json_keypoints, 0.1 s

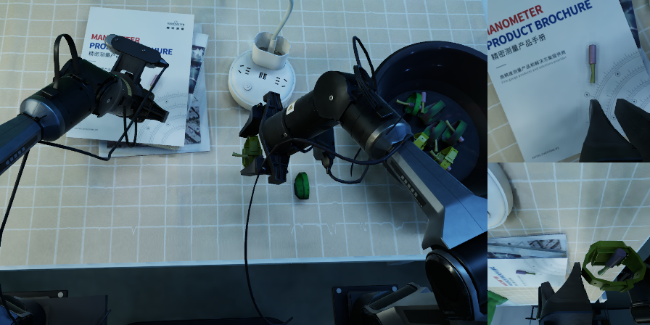R 256 -75 134, -4 47 -88, -100 -2 3, 61. L 363 117 87, 34 -15 -93, -42 -91 0, 23. Camera 5 -1 851, 31 -8 -95, -1 -100 9
{"right": {"points": [261.2, -130.7, 240.3, 296.6, -73.6, 133.0, 215.9, -75.6, 135.7]}, "left": {"points": [322.1, 135.5, 198.9, 353.9, 98.1, 87.3, 371.6, 136.8, 87.5]}}

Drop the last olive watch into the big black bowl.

{"right": {"points": [259.9, -203.6, 250.2, 299.2, -150.8, 143.9, 229.5, -140.5, 146.6]}, "left": {"points": [332.1, 131.5, 198.4, 368.3, 94.2, 88.1, 383.9, 134.4, 88.1]}}
